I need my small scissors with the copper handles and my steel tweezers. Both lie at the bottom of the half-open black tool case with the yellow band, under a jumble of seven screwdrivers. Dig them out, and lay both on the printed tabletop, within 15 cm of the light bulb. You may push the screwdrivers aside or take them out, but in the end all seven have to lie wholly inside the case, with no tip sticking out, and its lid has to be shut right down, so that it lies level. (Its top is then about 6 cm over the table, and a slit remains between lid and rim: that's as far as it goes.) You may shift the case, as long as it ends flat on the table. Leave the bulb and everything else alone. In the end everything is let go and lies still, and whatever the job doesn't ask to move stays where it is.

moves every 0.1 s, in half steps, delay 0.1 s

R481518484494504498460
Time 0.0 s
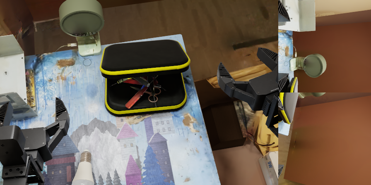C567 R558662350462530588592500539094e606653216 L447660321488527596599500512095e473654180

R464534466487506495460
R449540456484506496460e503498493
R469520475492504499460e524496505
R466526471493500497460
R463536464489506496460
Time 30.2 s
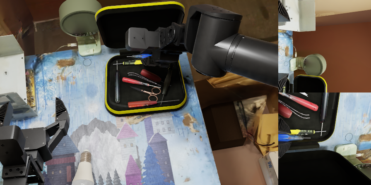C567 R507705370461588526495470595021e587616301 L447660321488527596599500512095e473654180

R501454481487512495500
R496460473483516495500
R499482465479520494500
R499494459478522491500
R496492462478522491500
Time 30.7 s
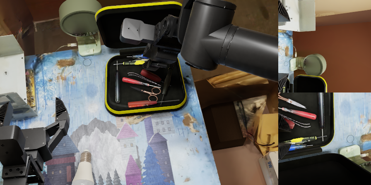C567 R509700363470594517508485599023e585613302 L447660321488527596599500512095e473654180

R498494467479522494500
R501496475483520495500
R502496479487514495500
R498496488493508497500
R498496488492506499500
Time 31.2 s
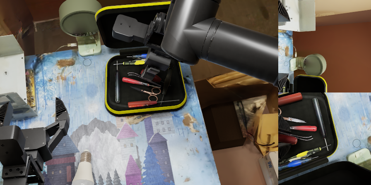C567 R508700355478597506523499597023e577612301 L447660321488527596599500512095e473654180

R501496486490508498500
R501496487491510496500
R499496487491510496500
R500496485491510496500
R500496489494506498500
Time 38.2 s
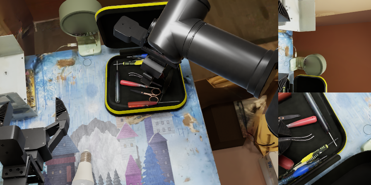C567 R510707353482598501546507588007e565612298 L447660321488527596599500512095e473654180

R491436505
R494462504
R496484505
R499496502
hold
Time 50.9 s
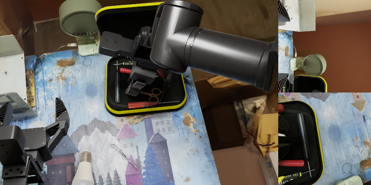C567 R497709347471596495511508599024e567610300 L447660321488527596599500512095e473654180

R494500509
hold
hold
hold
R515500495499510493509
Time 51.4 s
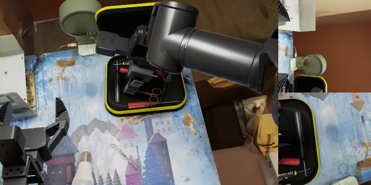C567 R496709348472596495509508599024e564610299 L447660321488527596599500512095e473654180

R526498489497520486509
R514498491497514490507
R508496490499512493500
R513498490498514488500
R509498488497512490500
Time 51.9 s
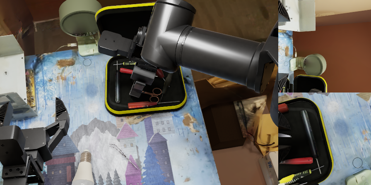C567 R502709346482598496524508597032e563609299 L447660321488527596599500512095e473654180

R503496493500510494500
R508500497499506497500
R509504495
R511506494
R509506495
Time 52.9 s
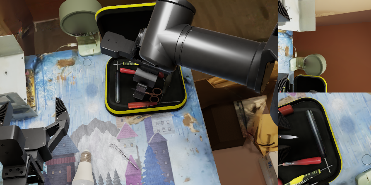C567 R504709345484599497529507595032e564609299 L447660321488527596599500512095e473654180

R502504494
R502504494
R501502496
R501502496
R501502496
R501502496500500500468
R501502496500500500468
R503504499500500500473
R503504499500500500473
R503504499501500498473
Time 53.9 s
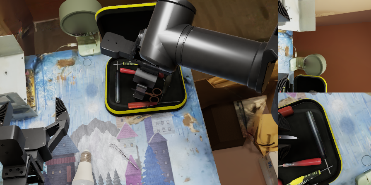C567 R504709345484599497529508595028e564609299 L447660321488527596599500512095e473654180

R502502501
R499502504
R499502504
hold
hold
hold
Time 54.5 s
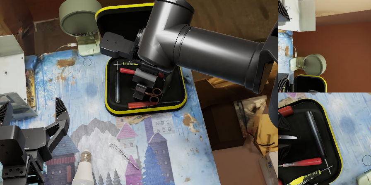C567 R504709345485599497529508595028e563609299 L447660321488527596599500512095e473654180

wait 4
R497500503501494503490
R492498503501490503490
R487500506501482503490
R482500508501476503490
R484500507501478503490
R484500507501480503490
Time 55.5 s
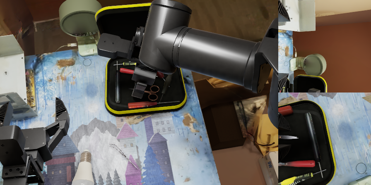C567 R502709346483598494514509599028e562609299 L447660321488527596599500512095e473654180

R484500507501478503490
R485500505501480503490
R488500504499490502490
R491500501
R492500499
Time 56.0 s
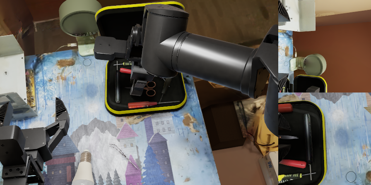C567 R500709347482598493502508600028e561611297 L447660321488527596599500512095e473654180

R494500500
R494500500
R494500500
R494500500
R496500499
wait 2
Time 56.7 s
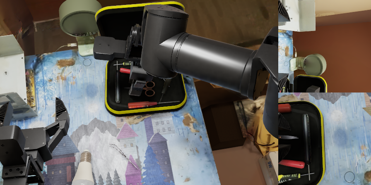C567 R499709347482598493501508600028e561611297 L447660321488527596599500512095e473654180

hold
hold
R502500501500500500529
R502500501500500500529
R520500499500500496525
R534500501501500492511
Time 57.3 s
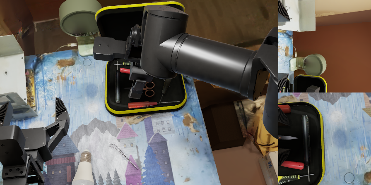C567 R501710346483598492502508600052e562611297 L447660321488527596599500512095e473654180

R526500504
R520498504501498496500
R523498503500498496500
R523500503500500496500
R516500502501500496500
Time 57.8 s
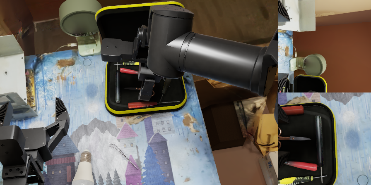C567 R507710346487599492502509600055e566611299 L447660321488527596599500512095e473654180

R512498503
R509502504
R512508503
R510512502
R506508500
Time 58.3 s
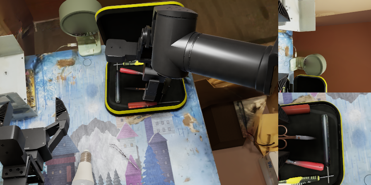C567 R509710346488599492502508600055e568611300 L447660321488527596599500512095e473654180

R504504501
R502504501
R502504501
R503504499
R504504500
R502504501
R503504499
R503504499
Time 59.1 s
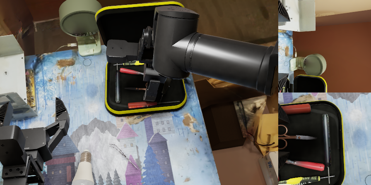C567 R509711346488599492501508600056e569611300 L447660321488527596599500512095e473654180

R503504499
R503504499501500498478
R503504499501500498478
R504504501501498498482
R504506501501498498486
R504506501501500498486
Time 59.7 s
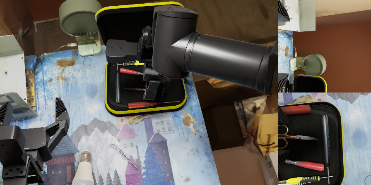C567 R509710346488599492501508600048e569611300 L447660321488527596599500512095e473654180

R504506501501500498486
R504480501
R504454500
R501438503
R495432507
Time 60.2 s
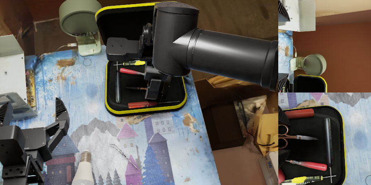C567 R511704346490599492501508600048e571608302 L447660321488527596599500512095e473654180

R494458504
R496484505
hold
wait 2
R494500472502512501490
R489502442502522501490
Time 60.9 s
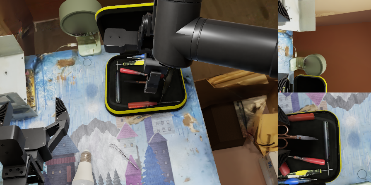C567 R511699345490599494506506600048e573607303 L447660321488527596599500512095e473654180

R480502427499522502490
R476502430501522503490
R479502429502524501490
R476502426499522502490
R474502425499524504490
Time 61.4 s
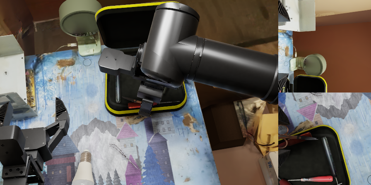C567 R506700326489599497526506596048e575617299 L447660321488527596599500512095e473654180

R486500438504528500490
R489502431503530499490
R485504419502532501490e509562461
R484504412502536501490e518566455
R486504410501536498490e525560460
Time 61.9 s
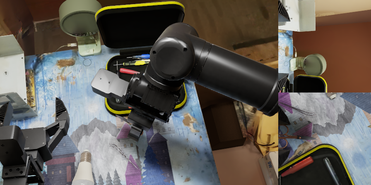C567 R502701313488599503544502590048e577625294 L447660321488527596599500512095e473654180

R491506410501536496490e530552462
R493510411501530496490
R491510421501522498490
R487514430500516500490
R487522430500512500490e510514487
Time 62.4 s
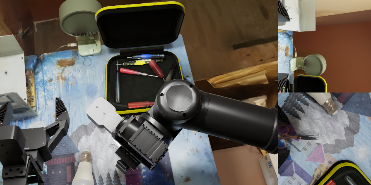C567 R500703293491599508566500575048e581636285 L447660321488527596599500512095e473654180

R487522435500508500490e509504495
R495514459503504499490
R495518470
R494524472e499494508
R495522474e498486516
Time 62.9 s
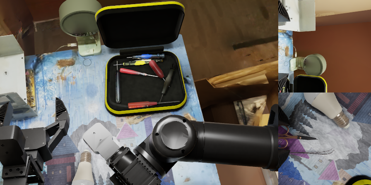C567 R497709281492599508570501571048e582639282 L447660321488527596599500512095e473654180

R500516489
R498514488
R496512488
R496510488e496486516
R497510490e496482520
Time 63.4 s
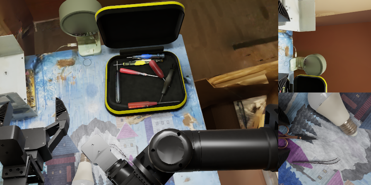C567 R496712277492599507570501571048e581637283 L447660321488527596599500512095e473654180

R500508496
R500510494
R498506495
Re499492508
Re499492508
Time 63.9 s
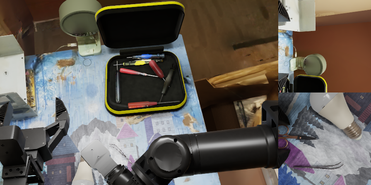C567 R496714276492599508570500571048e580636285 L447660321488527596599500512095e473654180

R500498504
hold
hold
R500498500500500500514
R499496502500500500510
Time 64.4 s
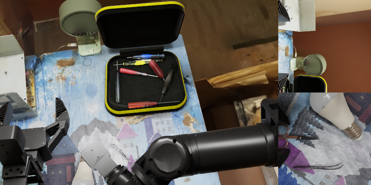C567 R496714276492599508570500572049e580634287 L447660321488527596599500512095e473654180

R499460502500500500508
R501424503
R500418539508504507500e522454543
R507430574513510512500e536444551
R517446582514510508500
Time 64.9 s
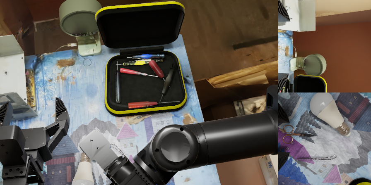C567 R498699284489599513572499569057e584629292 L447660321488527596599500512095e473654180

R513460565512510507500
R508464561510510506500
R505476541507506505500e514462525
R506474543507506505500e516458526
R513470555511506504500
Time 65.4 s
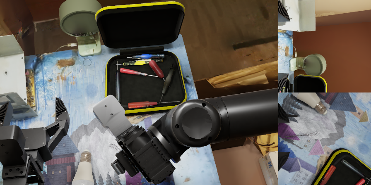C567 R500691298485596522577497564057e591621298 L447660321488527596599500512095e473654180

R513466564512510507500
R506476539507506505500
R505474541507506505500e513468516
R508468555508508507500e519460518
R514464568510510506500
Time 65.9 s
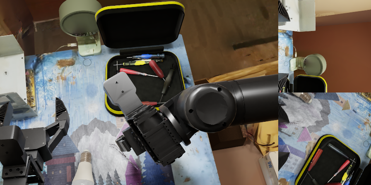C567 R502683312482593531582497558057e595614301 L447660321488527596599500512095e473654180

R508478540507506503500
R506476539507506505500
R509468553510508508500
R512462567512510507500
R505476541507506505500e510474508
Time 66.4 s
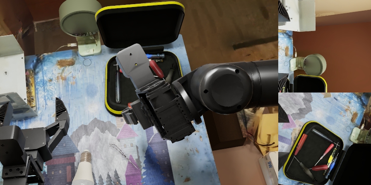C567 R505677323481590539585496552057e600609303 L447660321488527596599500512095e473654180

R506476543507506505500e510472508
R512470556509508506500
R513464565510510506500
R508476544507508505500
R508476544507508505500
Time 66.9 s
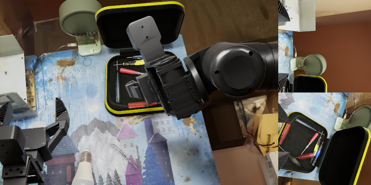C567 R507669337479586547589497546057e604604304 L447660321488527596599500512095e473654180

R510470556510508506500
R514462568512510507500
R509476542507508505500
R508476544507508505500
R510470556509508506500
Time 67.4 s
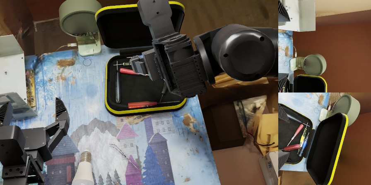C567 R509663349478581555592498540057e606601304 L447660321488527596599500512095e473654180

R514462568510510506500
R508474544507508505500
R505480547507506505500
R505480562507506505500
R508476572507508505500
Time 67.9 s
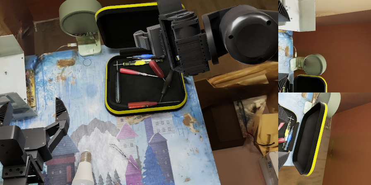C567 R512657362478576561594499534057e606599305 L447660321488527596599500512095e473654180

R502484544505504504500
R497494546
R493502562
R496502576
R498504549e473504504
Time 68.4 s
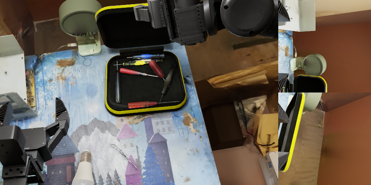C567 R511654379477574563595501533057e601597306 L447660321488527596599500512095e473654180

R499512547e469508503
R493524555
R498524559
R504538517
R507554477
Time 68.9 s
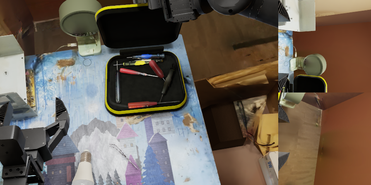C567 R510659390478573564595501532057e594598307 L447660321488527596599500512095e473654180

R504550469
R506542447495498496500
R509546419493498495500
R510552405493496497500e540546481
R509552430491496494500e524538484
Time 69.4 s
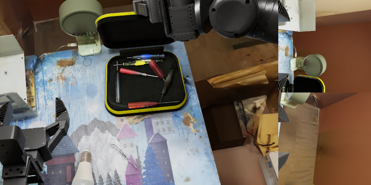C567 R511662381478571566595501530059e599602305 L447660321488527596599500512095e473654180

R504532446
R502510447
R506526427
R503520454
R502526458
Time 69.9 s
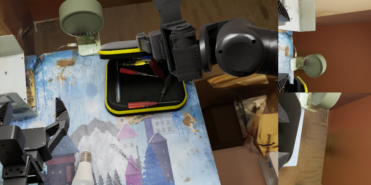C567 R513671364479574564595500532059e605610301 L447660321488527596599500512095e473654180

R507532449
R507546434
R504530458
R503534465e509530482
R507544462e510538476
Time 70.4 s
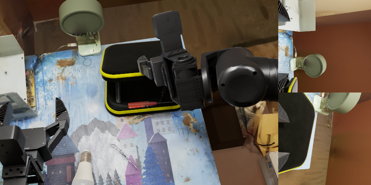C567 R514677354479573565595499532059e608616297 L447660321488527596599500512095e473654180

R506560447
R506560453
R506566457
R504550469
R502540479
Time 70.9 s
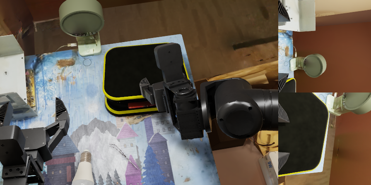C567 R515691344479574564595499532059e610623293 L447660321488527596599500512095e473654180

R500536489
R501536487
R502528490
R500514494
R500506496
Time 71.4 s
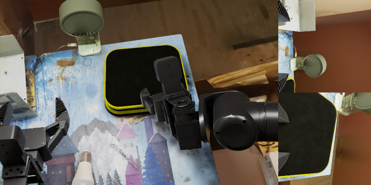C567 R515698342479574564595500532059e609626291 L447660321488527596599500512095e473654180

R503486493
R507468488
R514432482e534486496
R518402477e542480497
R508436486
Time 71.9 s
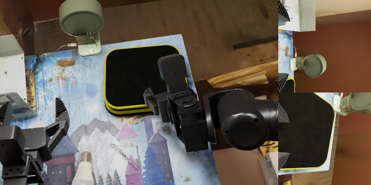C567 R519686338480574564595499531059e613624291 L447660321488527596599500512095e473654180

R500480496
R501500498
hold
hold
hold
